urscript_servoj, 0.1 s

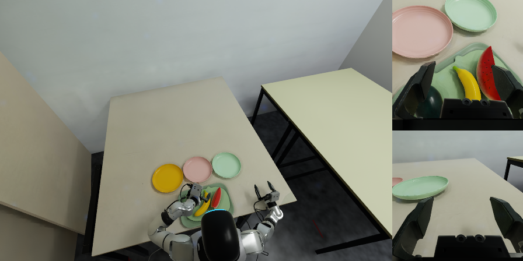R joints -11 -32 -36 63 31 -32 67, 310 -338 67, 98 19 11, 20 -98 -7, 82. L joints -33 46 -31 -40 -95 48 48, 283 25 128, 69 -50 -52, -54 -84 10, 82. Camera -94 65 1091, 65 -3 -76, -8 -100 -3
servoj([-0.2003, -0.5669, -0.6231, 1.0981, 0.5389, -0.5585, 1.1690]) # right
rq_move(0) # right
servoj([-0.5772, 0.8033, -0.5464, -0.6898, -1.6558, 0.8460, 0.8319]) # left
rq_move(0) # left

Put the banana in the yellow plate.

servoj([-0.6229, 0.8216, -0.6419, -0.7893, -1.7940, 0.9326, 0.9676]) # left
